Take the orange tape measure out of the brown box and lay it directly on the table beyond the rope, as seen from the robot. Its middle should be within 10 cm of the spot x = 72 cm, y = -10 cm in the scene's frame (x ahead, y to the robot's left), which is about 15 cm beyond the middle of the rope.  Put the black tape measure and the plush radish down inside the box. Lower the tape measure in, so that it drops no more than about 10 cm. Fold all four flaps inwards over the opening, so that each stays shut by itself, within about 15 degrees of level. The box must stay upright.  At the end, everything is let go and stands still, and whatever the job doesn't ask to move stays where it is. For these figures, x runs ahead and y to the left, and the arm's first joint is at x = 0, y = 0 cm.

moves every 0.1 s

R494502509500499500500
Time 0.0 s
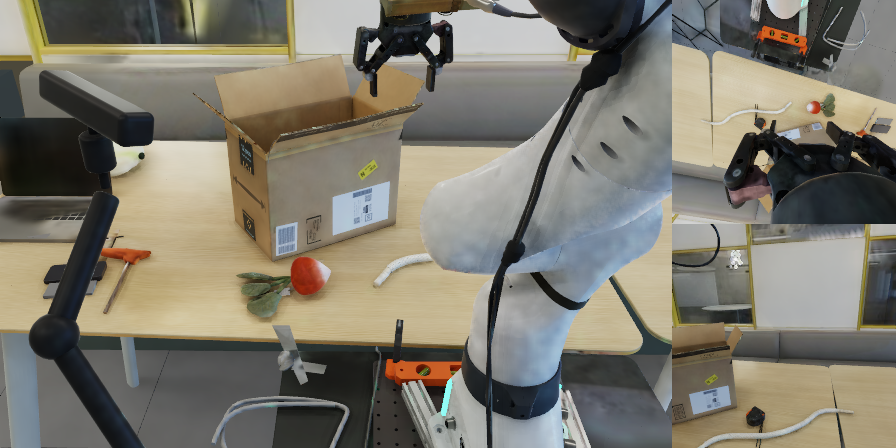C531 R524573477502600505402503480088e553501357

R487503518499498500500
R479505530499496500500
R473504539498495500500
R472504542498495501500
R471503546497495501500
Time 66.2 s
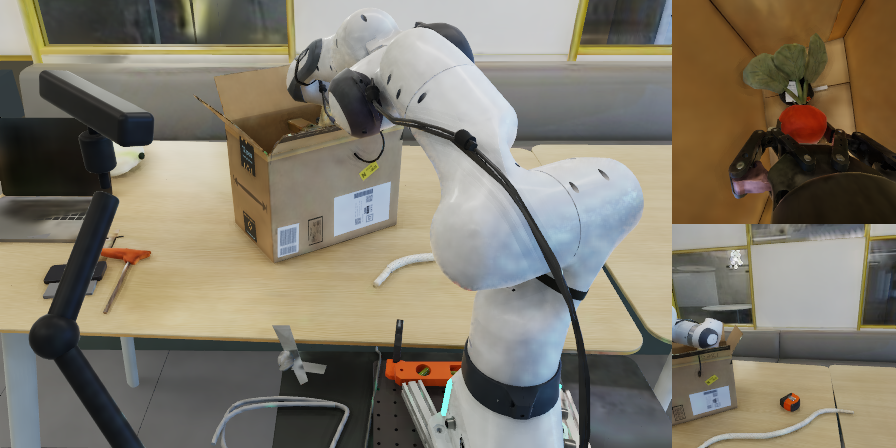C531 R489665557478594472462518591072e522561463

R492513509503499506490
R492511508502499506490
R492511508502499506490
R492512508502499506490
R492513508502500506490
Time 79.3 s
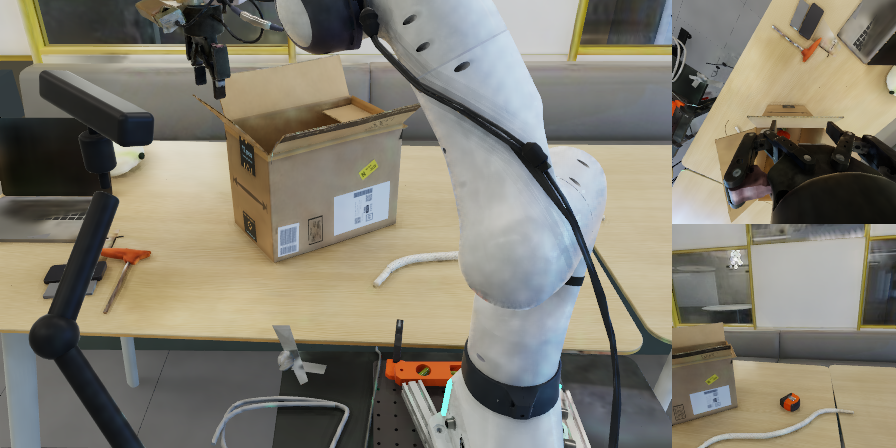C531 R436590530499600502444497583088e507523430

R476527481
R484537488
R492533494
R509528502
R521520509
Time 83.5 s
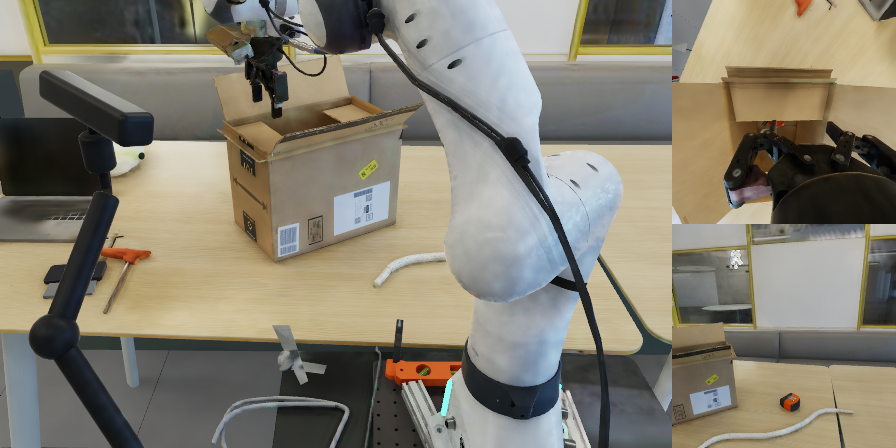C531 R461604556495599511446489583088e514526440

R496438551517500510500
R490449557519500510500
R483475553515500508500
R476497548511499507500
R473512542508499505500
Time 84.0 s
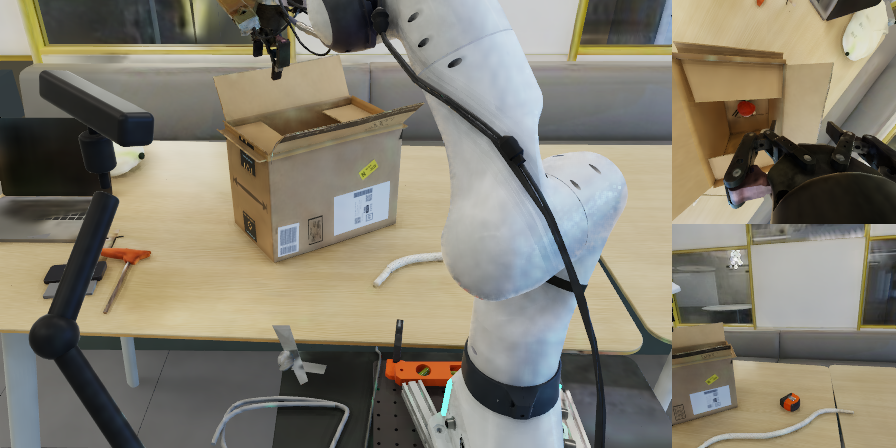C531 R459590574485594531449466579088e516527443

R476529532506499504500
R481538523504499503500
R486531514502499502500
R497522496498499500500
R506514481494500499500
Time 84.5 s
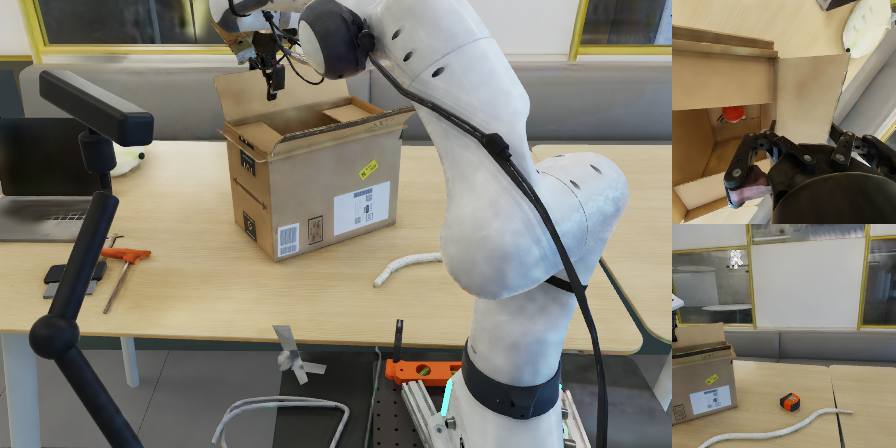C531 R456603580485593534449464578088e513535447

R514503468491500498500
R520497456488500496500
R521491451487499495500
R525491446486499494500
R528495443485499493500
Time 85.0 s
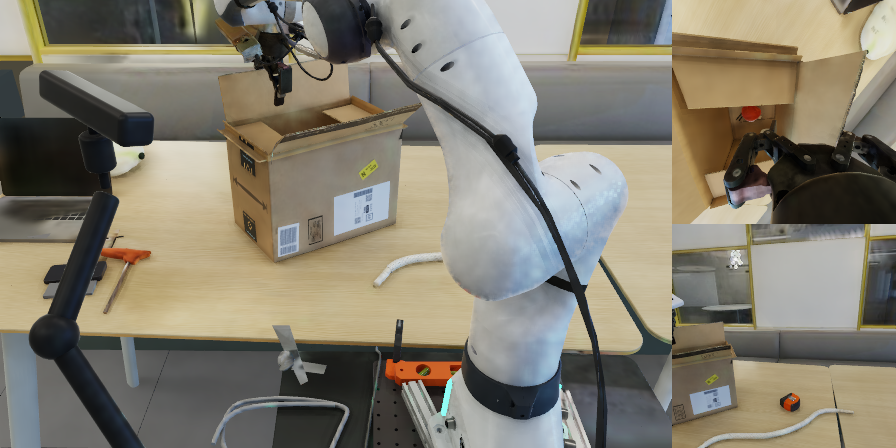C531 R461604570489597523447475581088e515529444

R528499446486500493500
R527509449486500492500
R526517451485500492500
R522518458487500493500
R518526467489500493500
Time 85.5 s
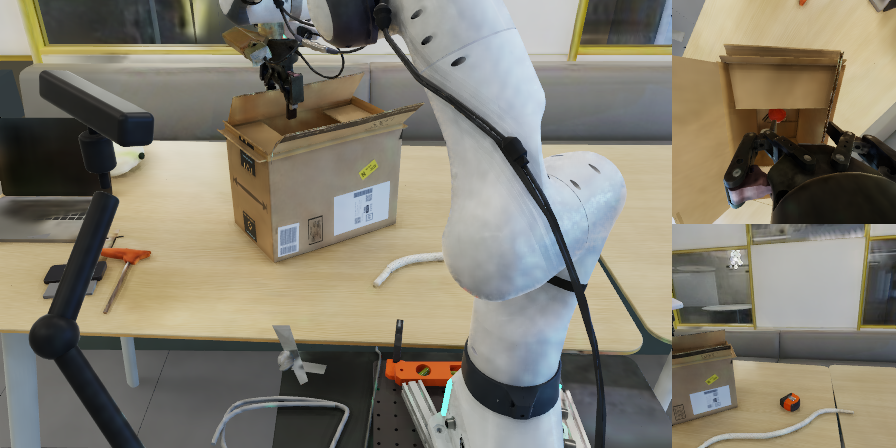C531 R469609556496600508446491584088e517524441

R515531473490500494500
R510530480493500495500e500503503
R507527487495500496500
R507502488497500498500
R509479490
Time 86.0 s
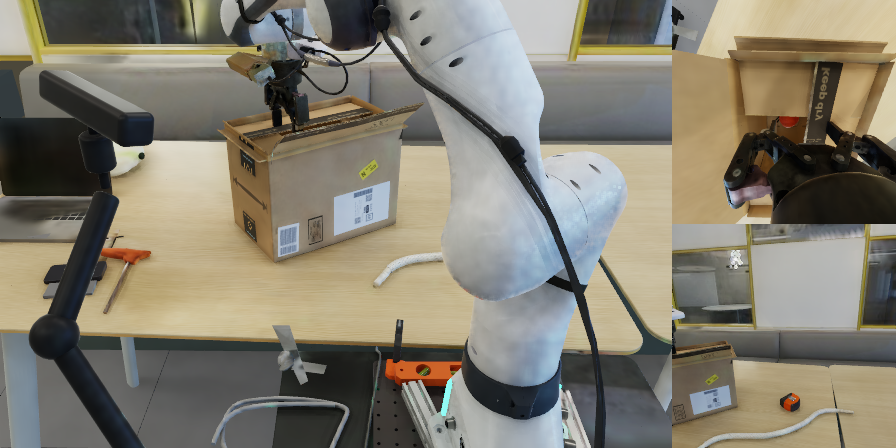C531 R472619551500600501445499583088e517525441

R520456481
R531442469
R543439456
R536454459497501500500
R540460452497501500500
